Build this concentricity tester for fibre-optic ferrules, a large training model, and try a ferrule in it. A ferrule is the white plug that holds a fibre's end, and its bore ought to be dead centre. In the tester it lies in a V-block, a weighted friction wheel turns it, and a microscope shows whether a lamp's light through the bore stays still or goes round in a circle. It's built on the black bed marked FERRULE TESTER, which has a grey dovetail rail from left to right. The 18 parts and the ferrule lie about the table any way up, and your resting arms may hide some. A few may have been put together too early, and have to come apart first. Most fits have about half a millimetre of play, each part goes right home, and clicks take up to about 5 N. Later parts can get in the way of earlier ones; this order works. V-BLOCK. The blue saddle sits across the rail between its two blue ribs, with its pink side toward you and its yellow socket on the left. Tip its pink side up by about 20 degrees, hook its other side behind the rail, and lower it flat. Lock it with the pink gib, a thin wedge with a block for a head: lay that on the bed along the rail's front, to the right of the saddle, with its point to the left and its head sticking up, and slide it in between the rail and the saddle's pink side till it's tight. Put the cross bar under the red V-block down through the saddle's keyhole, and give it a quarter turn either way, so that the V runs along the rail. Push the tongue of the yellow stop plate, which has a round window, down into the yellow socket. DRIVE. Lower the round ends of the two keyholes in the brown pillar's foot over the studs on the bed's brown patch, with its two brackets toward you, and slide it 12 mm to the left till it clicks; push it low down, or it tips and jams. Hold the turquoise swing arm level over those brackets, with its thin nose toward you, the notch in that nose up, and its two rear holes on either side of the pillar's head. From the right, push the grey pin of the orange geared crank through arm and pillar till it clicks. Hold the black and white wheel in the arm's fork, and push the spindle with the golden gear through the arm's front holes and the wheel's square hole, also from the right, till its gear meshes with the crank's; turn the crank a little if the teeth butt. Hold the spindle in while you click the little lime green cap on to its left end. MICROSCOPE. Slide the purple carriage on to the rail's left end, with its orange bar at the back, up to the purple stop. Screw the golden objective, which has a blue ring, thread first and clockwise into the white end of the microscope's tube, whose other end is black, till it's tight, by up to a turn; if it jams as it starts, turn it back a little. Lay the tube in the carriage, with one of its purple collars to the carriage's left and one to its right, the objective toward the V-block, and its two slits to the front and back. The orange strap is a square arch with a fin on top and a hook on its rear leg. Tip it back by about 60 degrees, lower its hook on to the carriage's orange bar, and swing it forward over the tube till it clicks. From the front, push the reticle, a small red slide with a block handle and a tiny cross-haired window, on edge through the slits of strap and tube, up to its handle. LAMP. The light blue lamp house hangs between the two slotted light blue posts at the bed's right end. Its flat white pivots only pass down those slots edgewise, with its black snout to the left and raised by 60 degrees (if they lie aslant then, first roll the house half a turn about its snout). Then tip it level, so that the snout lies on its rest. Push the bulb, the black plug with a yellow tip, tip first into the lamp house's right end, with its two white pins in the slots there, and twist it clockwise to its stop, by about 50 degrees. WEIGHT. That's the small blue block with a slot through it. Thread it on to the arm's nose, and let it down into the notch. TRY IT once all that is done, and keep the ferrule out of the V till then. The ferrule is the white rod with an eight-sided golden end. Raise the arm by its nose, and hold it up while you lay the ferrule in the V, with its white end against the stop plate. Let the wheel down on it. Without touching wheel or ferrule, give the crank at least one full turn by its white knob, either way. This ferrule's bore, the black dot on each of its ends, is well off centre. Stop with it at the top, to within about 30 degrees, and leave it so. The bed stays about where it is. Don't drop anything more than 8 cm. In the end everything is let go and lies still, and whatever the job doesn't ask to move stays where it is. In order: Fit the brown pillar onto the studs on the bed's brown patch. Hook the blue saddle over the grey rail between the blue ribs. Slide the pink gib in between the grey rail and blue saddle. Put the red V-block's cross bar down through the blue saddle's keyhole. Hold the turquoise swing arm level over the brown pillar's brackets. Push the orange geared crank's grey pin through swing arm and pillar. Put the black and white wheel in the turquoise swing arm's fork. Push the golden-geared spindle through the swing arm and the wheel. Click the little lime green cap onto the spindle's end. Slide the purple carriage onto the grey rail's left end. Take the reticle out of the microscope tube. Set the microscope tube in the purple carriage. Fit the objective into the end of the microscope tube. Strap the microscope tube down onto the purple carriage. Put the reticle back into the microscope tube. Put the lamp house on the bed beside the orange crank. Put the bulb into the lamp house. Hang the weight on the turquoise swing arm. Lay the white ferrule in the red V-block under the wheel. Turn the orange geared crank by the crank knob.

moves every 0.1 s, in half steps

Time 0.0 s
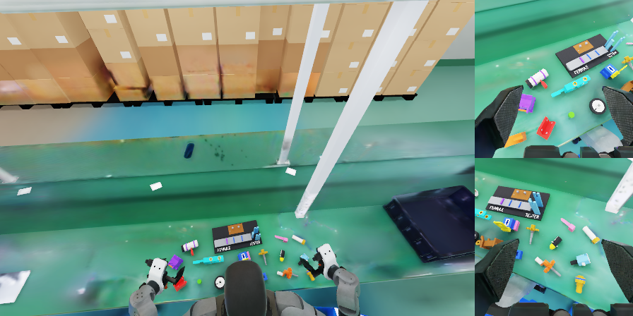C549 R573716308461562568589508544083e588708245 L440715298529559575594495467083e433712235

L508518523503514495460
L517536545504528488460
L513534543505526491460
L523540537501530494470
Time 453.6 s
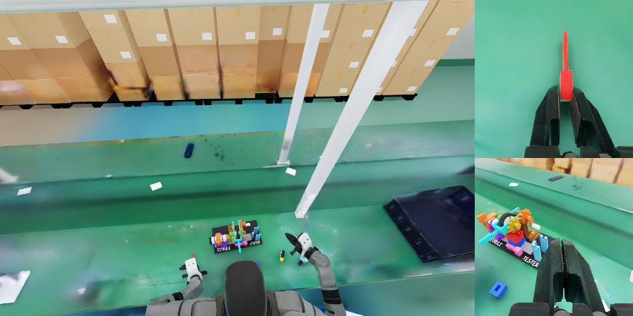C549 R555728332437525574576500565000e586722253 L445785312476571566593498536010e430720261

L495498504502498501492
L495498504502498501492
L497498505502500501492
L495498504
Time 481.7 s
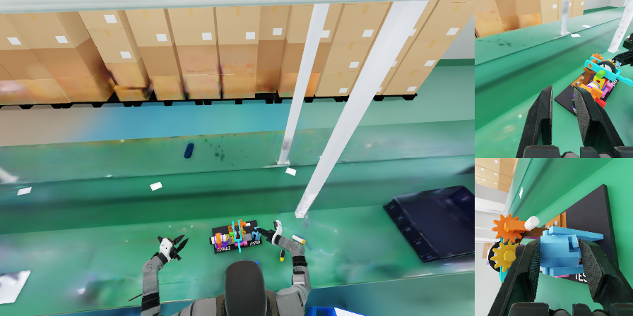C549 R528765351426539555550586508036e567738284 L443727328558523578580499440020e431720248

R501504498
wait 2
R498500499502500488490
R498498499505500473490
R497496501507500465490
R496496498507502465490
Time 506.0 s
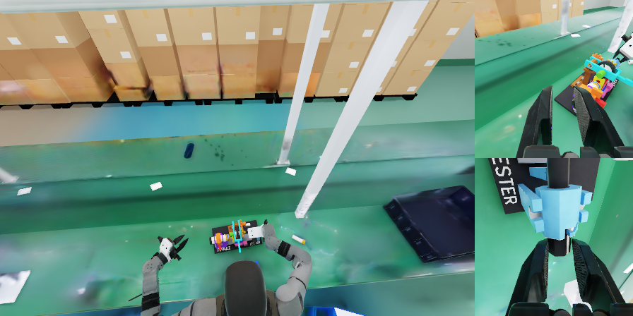C549 R535766350500593536483464592022e565720302 L443727328558523578580499440020e431720248

R502504496456504492490
R503502499458504493490
R504502497460504494490
R504502497462506495490
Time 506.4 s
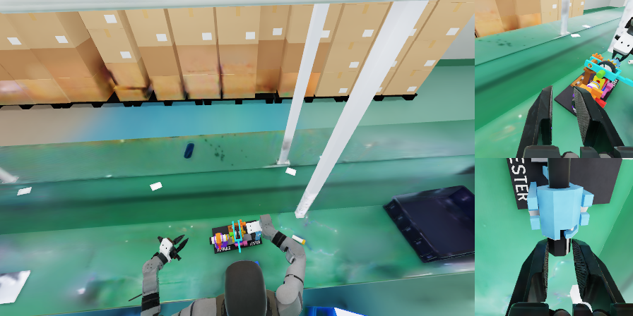C549 R535766350505599514482487598022e559716308 L443727328558523578580499440020e431720248

R504502497466506495490
R504500497471506496490e457472520
R504500497474504497490e459474517
R502502496476506498490
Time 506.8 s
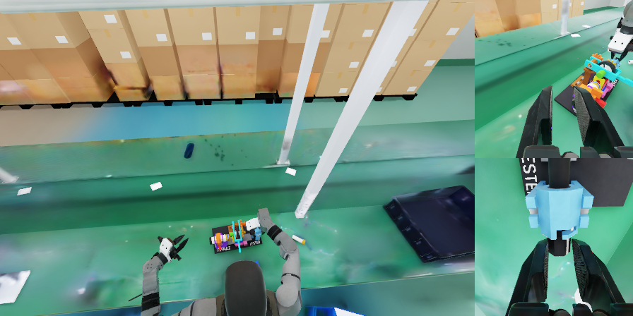C549 R535766350509600498482504598022e551712311 L443727328558523578580499440020e431720248

R504500497480506499490
R504500497482506499490
R502500496488506501490
R504500497493506501490
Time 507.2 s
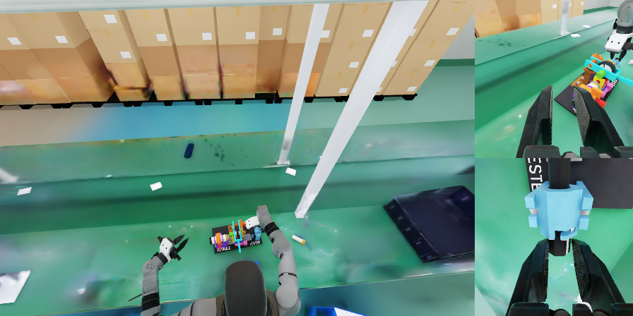C549 R535766350510599490482512598021e545711312 L443727328558523578580499440020e431720248

R501498498496506503490
R503498499497506501490
R501498498499506502490
R500498500499506502490
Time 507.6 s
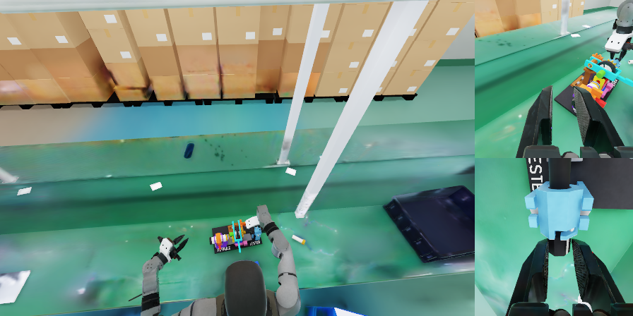C549 R535766350510599489483512598021e544711312 L443727328558523578580499440020e431720248

hold
hold
hold
hold
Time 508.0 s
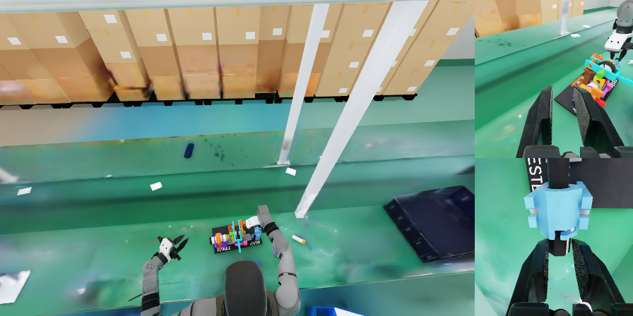C549 R535766350509599489484513598021e544711312 L443727328558523578580499440020e431720248

hold
R500498500500500500514
R500498500500500500511
R500498500500500500509
R506500501
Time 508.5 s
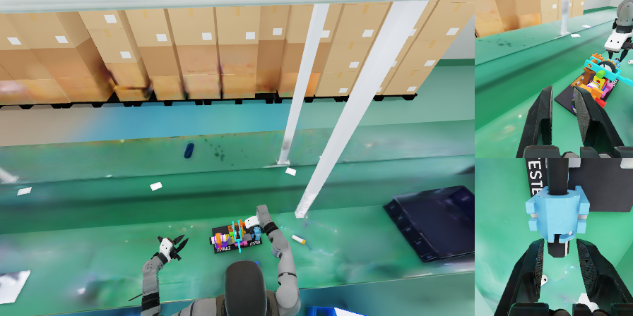C549 R534766350508599489483512598031e544711312 L443727328558523578580499440020e431720248

R509502500
R509502500
R504500500
hold
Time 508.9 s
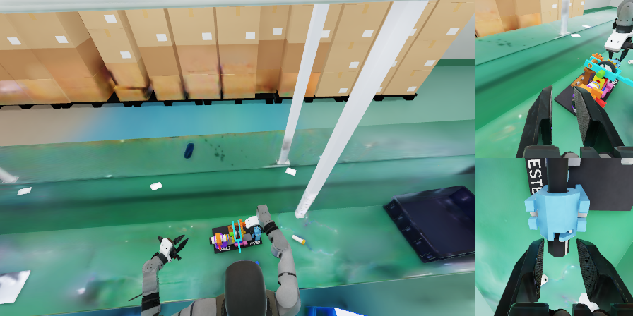C549 R534766350508599489484512598031e544711312 L443727328558523578580499440020e431720248

hold
hold
Re499486502
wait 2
R503504499
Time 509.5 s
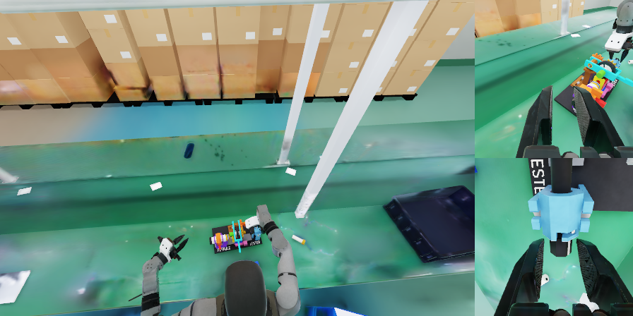C549 R534766349509599488483514598031e544710312 L443727328558523578580499440020e431720248

hold
hold
hold
hold
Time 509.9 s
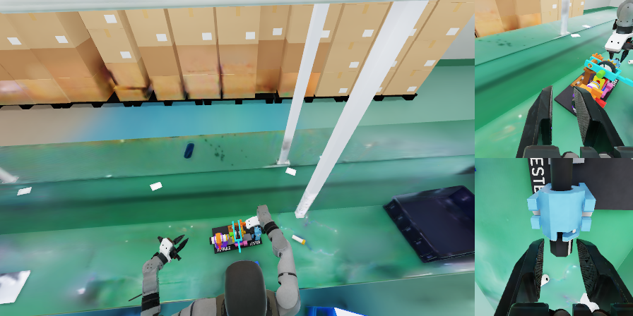C549 R535766349509599488484514598031e544710312 L443727328558523578580499440020e431720248

hold
R499496502
hold
hold
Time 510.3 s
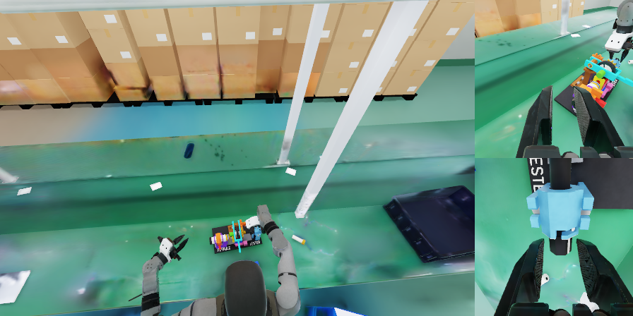C549 R535766349509599488484513598031e545709312 L443727328558523578580499440020e431720248

hold
hold
R503490499506498501500
R505482498512498502500
R511472497520498504500
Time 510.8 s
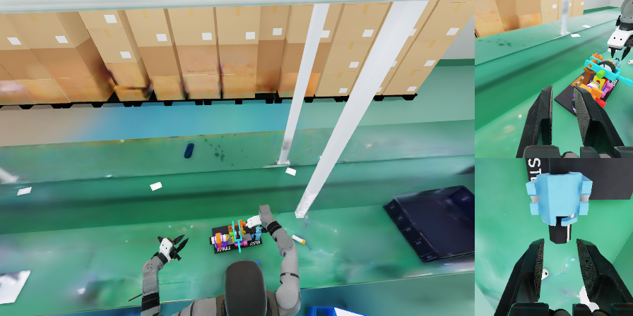C549 R537764350509599494484508598031e551707312 L443727328558523578580499440020e431720248

R506472492523496508500
R513470480527498510513
R517470468527498510513
R506478455515494519508e574476465
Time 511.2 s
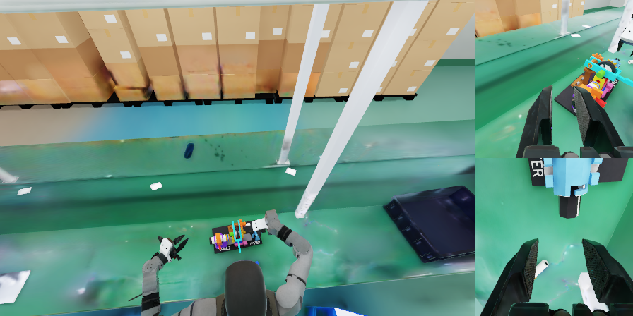C549 R542758347506599509484492598043e565703307 L443727328558523578580499440020e431720248

R491486450499490531500e560484464
R482496445488490539500
R479498446487490541500
R476500448489488542500
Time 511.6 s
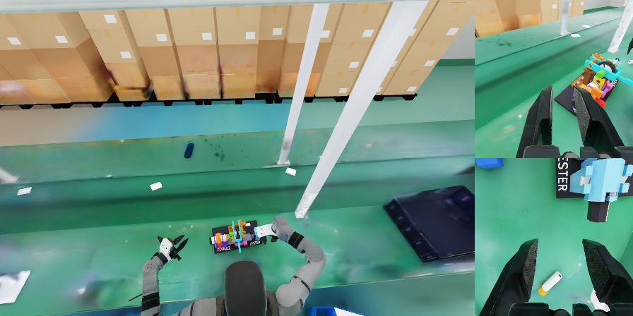C549 R542758337486599503482495598044e574702301 L443727328558523578580499440020e431720248

R475502450489488542500
R472510451488488543500
R470514450491490543500
R468524449491490543500
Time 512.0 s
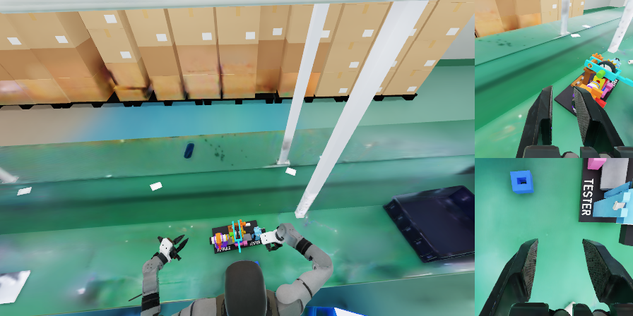C549 R539762327465593493478499598044e580705295 L443727328558523578580499440020e431720248

R466530450491490543500
R464536453492492541500
R471534462493494535500
R473528470495494531500
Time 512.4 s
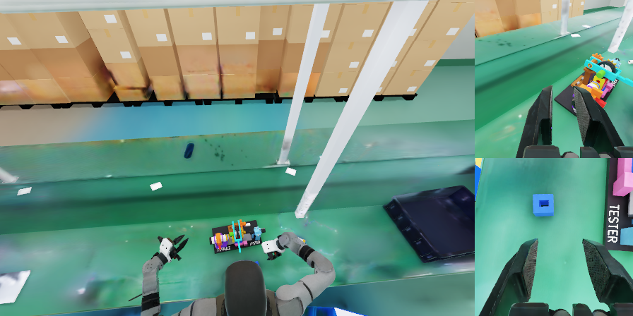C549 R535769319447583485474500596044e582710291 L443727328558523578580499440020e431720248

R479524475496496525500
R484522480496498520500
R485518481496498516500
R488514484496498512500
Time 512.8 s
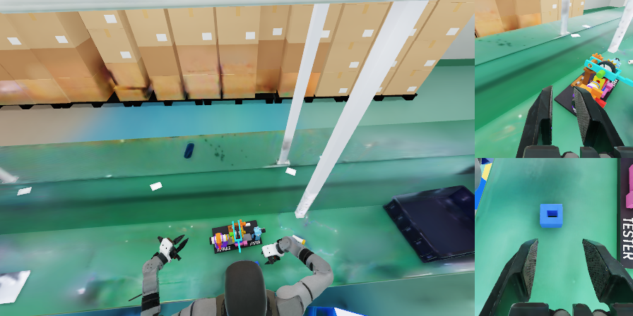C549 R532773315439577482471500596044e581714290 L443727328558523578580499440020e431720248

R491512486497500510500
R493510487497500510500
R493510487498500508500
R492510489498500508500
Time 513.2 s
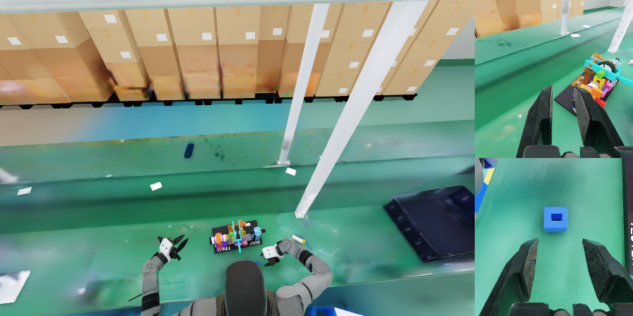C549 R531775314436574481471500596044e581716290 L443727328558523578580499440020e431720248

R492510489496500507500
R497510489496500507500
R498506492
R499504493
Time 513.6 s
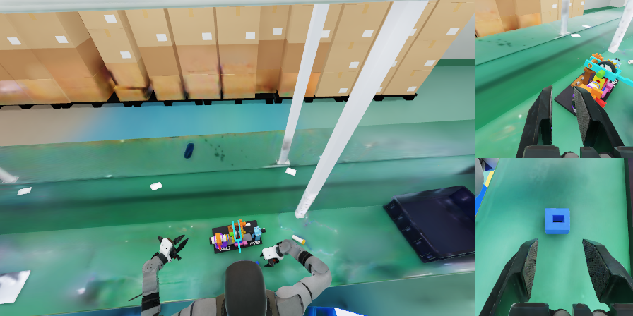C549 R531776313434572480471500596044e581717290 L443727328558523578580499440020e431720248

R497502494
R498502495
R498502495
R498500495
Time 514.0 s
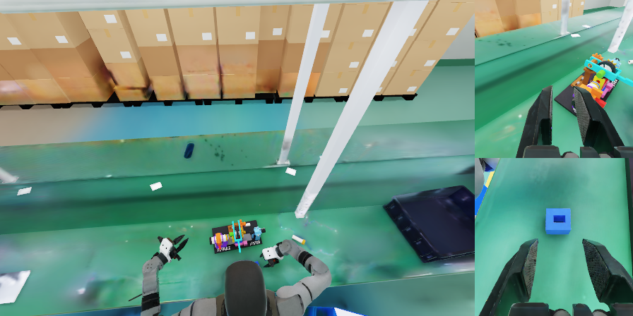C549 R531776313434572480471500596044e581717289 L443727328558523578580499440020e431720248

R497498496
hold
hold
hold
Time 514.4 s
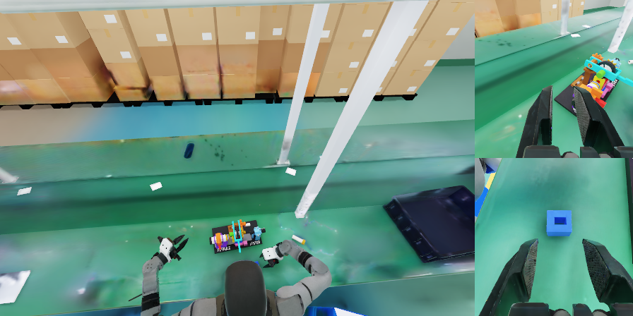C549 R530776312433571480471500596044e581718289 L443727328558523578580499440020e431720248

hold
R488512496
R479520493499500497500
R481520492
R487522491
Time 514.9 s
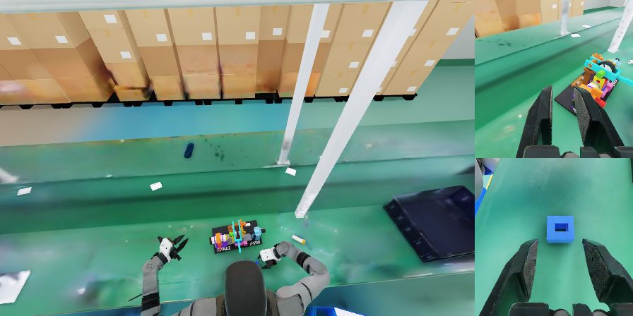C549 R528778311433572479471501596044e580719290 L443727328558523578580499440020e431720248

R485520494
R483520493
R493516496
R496514495
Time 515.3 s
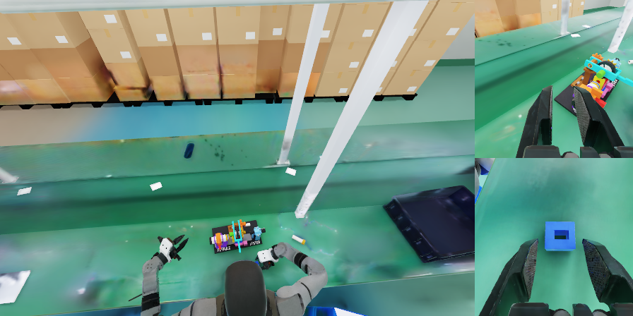C549 R525781311433572479471501596044e578721290 L443727328558523578580499440020e431720248

R496514495
R492514494
R492514494
R491514495
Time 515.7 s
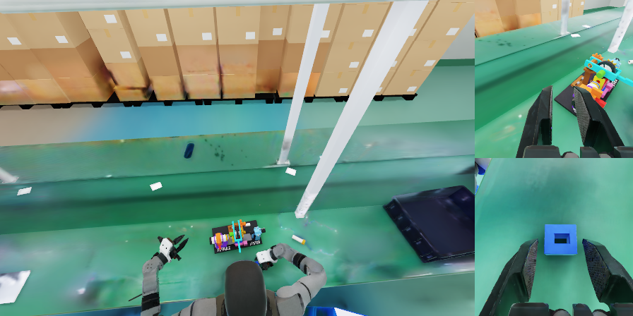C549 R524782310433572479471501596044e578722291 L443727328558523578580499440020e431720248

R494512494
R497510496501498498460
R501506498501498498460
R502506496500498500470
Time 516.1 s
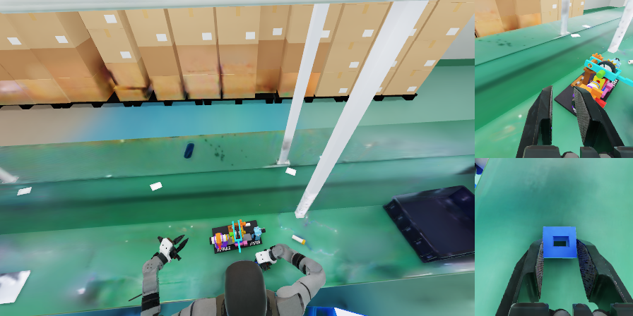C549 R523783310433572480471500596030e577723291 L443727328558523578580499440020e431720248

R502504496500498500471
R502504496500498500471
R501504498499500497471
R499504497
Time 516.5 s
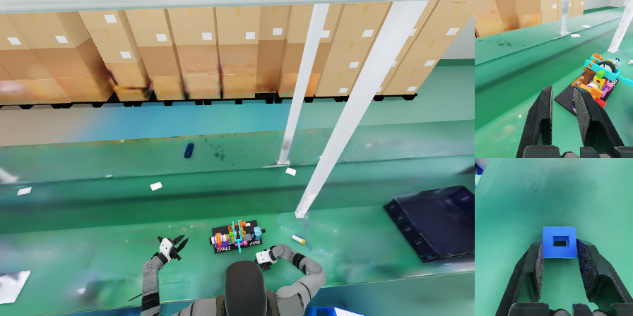C549 R523783310433571479471500596030e577723291 L443727328558523578580499440020e431720248

R499504497
R501504498
R501504498
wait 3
R499502497
R499488497
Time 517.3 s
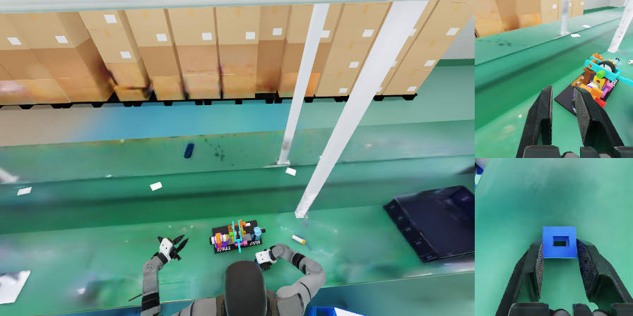C549 R523783310433572480471500596030e577722291 L443727328558523578580499440020e431720248

R499472497500500500490
R500452496504498500490
R492434498508498502490
R487436486522496498490
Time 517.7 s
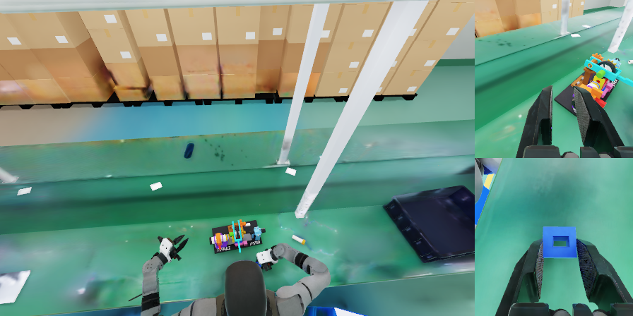C549 R524777309436575481471499596030e581717289 L443727328558523578580499440020e431720248

R484446475533494493490
R487464470542492489490
R486478475546492486490
R491490488545496488490
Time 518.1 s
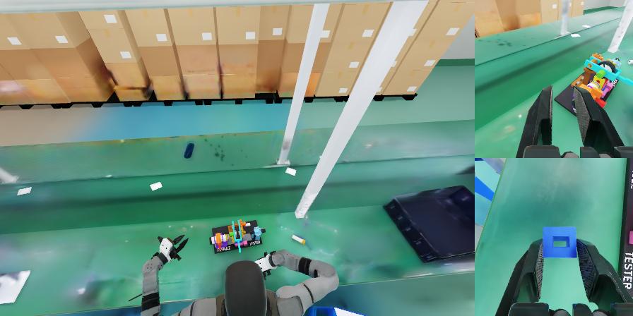C549 R523771305442582497467480592030e584711286 L443727328558523578580499440020e431720248

R496498495546500491490
R501500507547504493490
R503498515549506497490
R504494522550508500490
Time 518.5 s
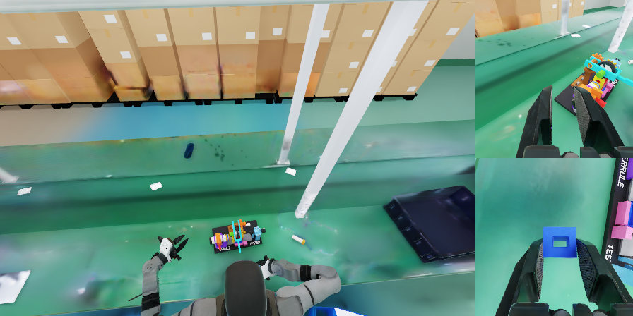C549 R524772306446582521469457585030e585711284 L443727328558523578580499440020e431720248

R506494526549508501490
R506492526548508503490
R505492525549506506490
R502490522548502508490
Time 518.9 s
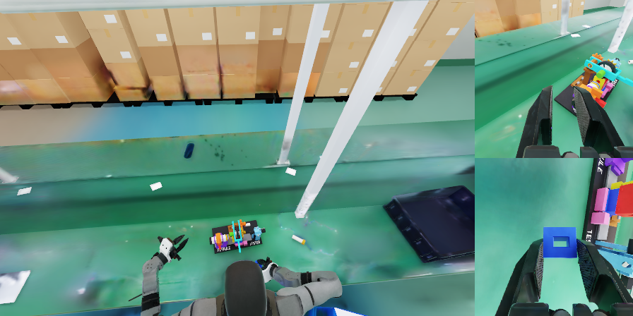C549 R526772310448572546474436572030e586714281 L443727328558523578580499440020e431720248

R503488520550500509490
R500488513550496509490
R493486505549494510490
R483484498547488514490
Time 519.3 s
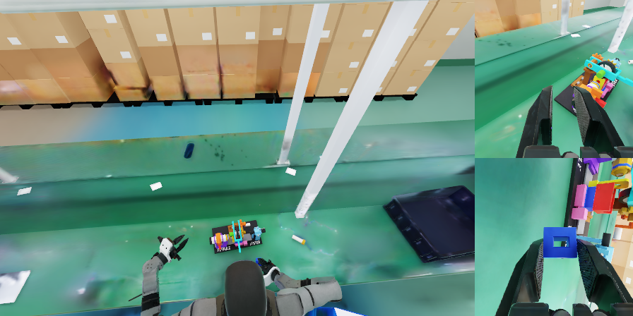C549 R526771313445554563477417551030e586718278 L443727328558523578580499440020e431720248

R479482493546484516490
R466480491542480518490
R459476487540478519490
R449472489538478523490
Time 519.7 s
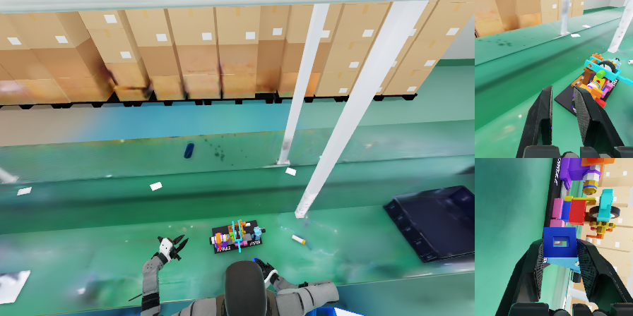C549 R521769313434532568482405526030e584723277 L443727328558523578580499440020e431720248

R447470489538478523490
R440468493535478523490
R446466496532478522490
R459472496521484516490
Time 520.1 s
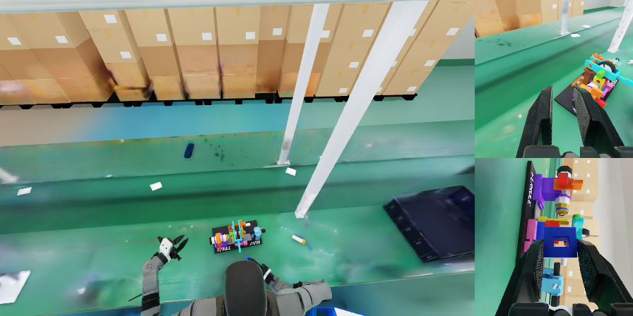C549 R512764313425510565492401506030e580729278 L443727328558523578580499440020e431720248

R464476494517486514490
R463474496517488516490
R465474497515488515490
R472476496512490511490
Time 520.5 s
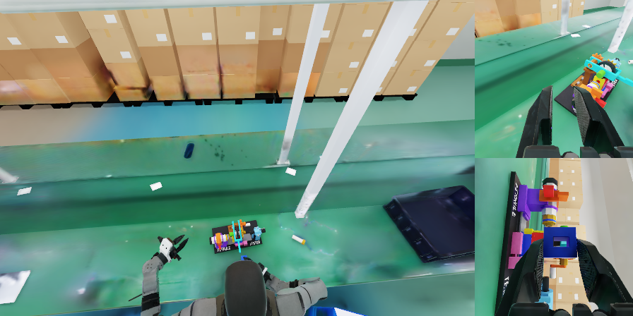C549 R507761314421500561498400497030e578731280 L443727328558523578580499440020e431720248

R479482498508492506490
R480486499506494506490
R484488500504496505490
R484490500
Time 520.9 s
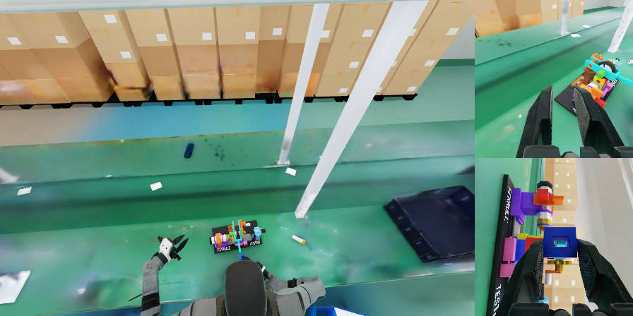C549 R504760314420497560500400494030e576732281 L443727328558523578580499440020e431720248

R487490500
R490492497
R493492496
R494492494
R494492494
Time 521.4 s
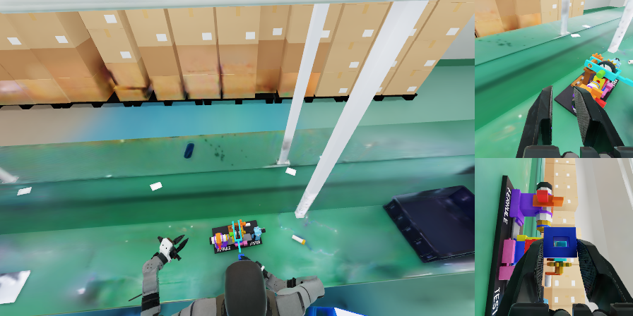C549 R504760315420497559500400494030e576732281 L443727328558523578580499440020e431720248

R494492494
R496492495
R496494498
R496496498
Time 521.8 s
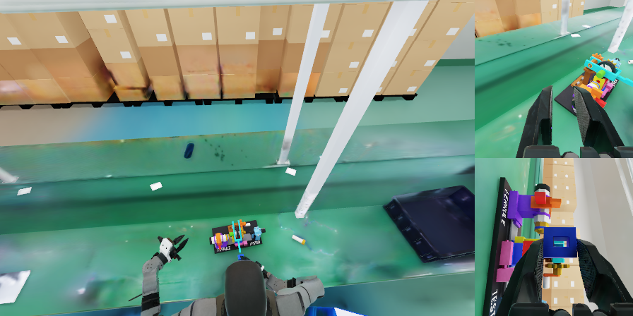C549 R503759314419496559501400494030e576732282 L443727328558523578580499440020e431720248

hold
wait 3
R500500504500498500490
R500502509502496501490
R502506513
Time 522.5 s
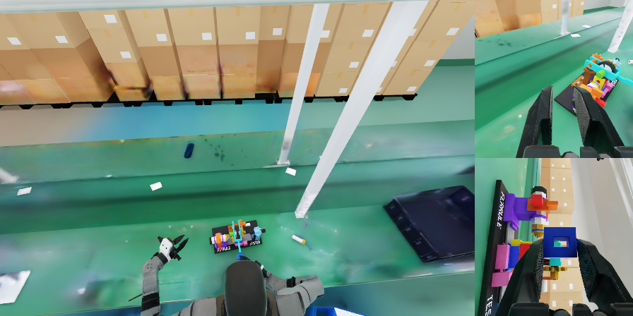C549 R502758315418494557502400492030e575732282 L443727328558523578580499440020e431720248

R505510516503498499490
R503508511
R502504508
R503504504
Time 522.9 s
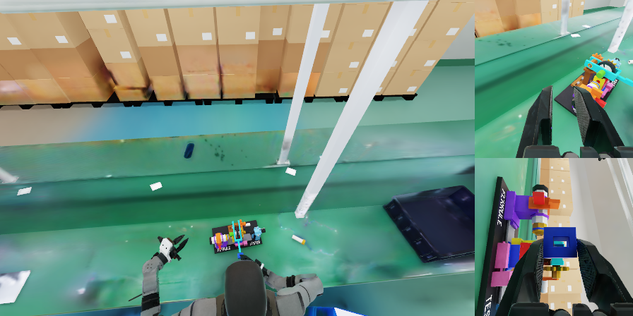C549 R503759316417493556502400491030e575732283 L443727328558523578580499440020e431720248

R503502504
R503502504
R503502504
R503502504
R501502503
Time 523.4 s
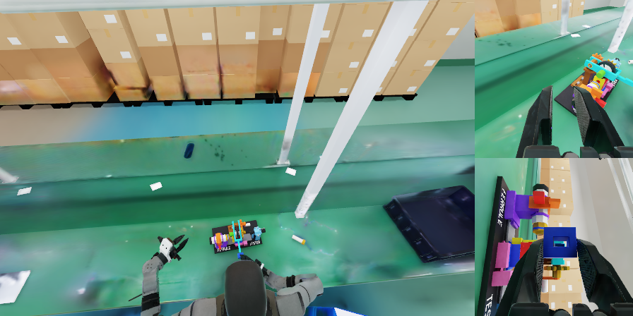C549 R503759316417493556502400491030e575732283 L443727328558523578580499440020e431720248

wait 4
R502502501
R501502503
hold
hold
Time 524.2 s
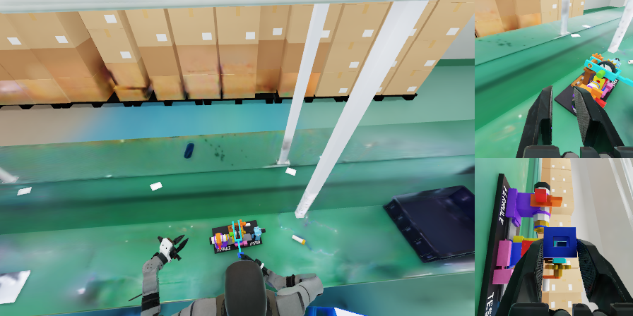C549 R503760317418494556501400491030e575732283 L443727328558523578580499440020e431720248

R499498502
R498498504
R498498508
R499500511
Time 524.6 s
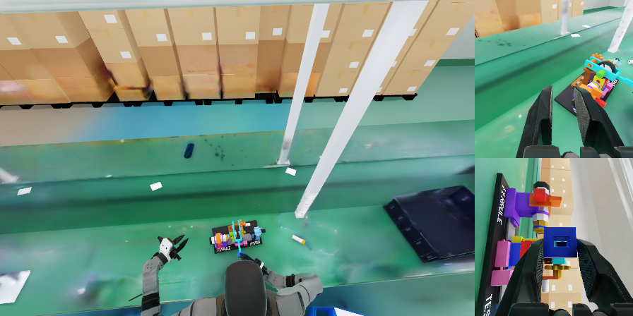C549 R503759318417493556502400491030e575732284 L443727328558523578580499440020e431720248

R498500512
R500500513
R500500513
R500500513
